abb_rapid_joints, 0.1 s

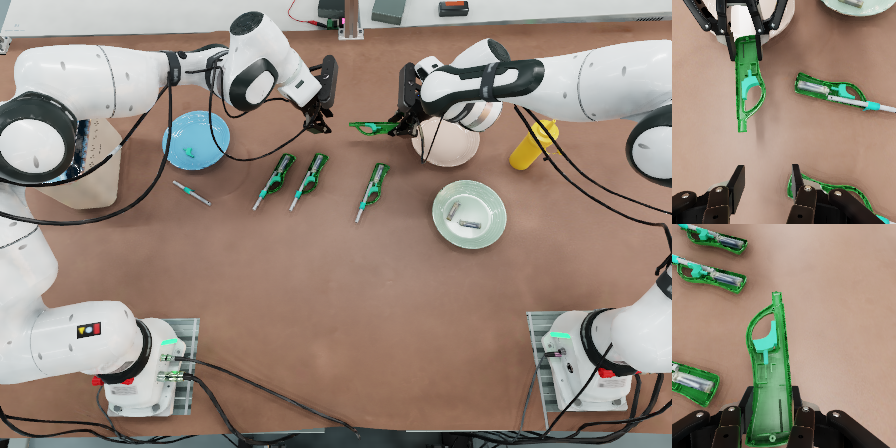R joints 10 39 24 -107 33 158 -87, 574 -105 81, 5 53 -85, 99 -10 0, 37. L joints 11 46 -51 -101 21 142 54, 554 75 142, -3 -41 -91, -99 12 -2, 46. Camera -40 44 1050, 33 1 -95, -2 -100 -2
T_ROB_R: MoveAbsJ [10.4,38.6,23.6,-107.0,32.7,158.1,-86.7], vmax, fine, tool0;
T_ROB_R: g_MoveTo 37.4;
T_ROB_L: MoveAbsJ [11.0,46.2,-51.0,-101.0,20.6,142.0,54.0], vmax, fine, tool0;
T_ROB_L: g_MoveTo 45.9;

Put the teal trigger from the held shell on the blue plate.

T_ROB_R: g_MoveTo 0.5;
T_ROB_L: MoveAbsJ [10.0,48.0,-51.1,-98.4,19.7,141.5,53.6], vmax, fine, tool0;
T_ROB_L: g_MoveTo 46.2;
